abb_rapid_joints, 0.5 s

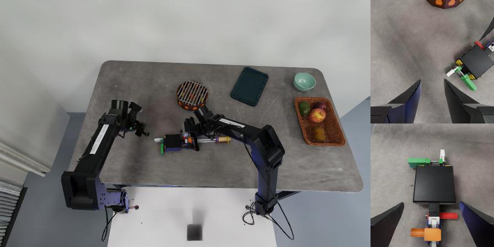R joints 36 113 76 -26 -36 -50, 302 43 56, -8 64 -76, 100 10 -2, 87. L joints -3 78 60 -43 17 26, 326 238 146, 43 -29 -86, -56 -83 1, 32. Camera -126 47 979, 49 -1 -87, 1 -100 2
T_ROB_R: MoveAbsJ [36.3,112.6,75.8,-26.2,-35.8,-49.5], vmax, fine, tool0;
T_ROB_R: g_MoveTo 87.0;
T_ROB_L: MoveAbsJ [-3.2,77.7,59.9,-43.0,17.1,26.0], vmax, fine, tool0;
T_ROB_L: g_MoveTo 32.4;

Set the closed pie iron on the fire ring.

T_ROB_R: MoveAbsJ [36.3,112.7,75.8,-25.8,-35.4,-49.5], vmax, fine, tool0;
T_ROB_R: g_MoveTo 87.4;
T_ROB_L: MoveAbsJ [-1.2,75.7,58.9,-44.7,16.0,25.3], vmax, fine, tool0;
T_ROB_L: g_MoveTo 33.4;
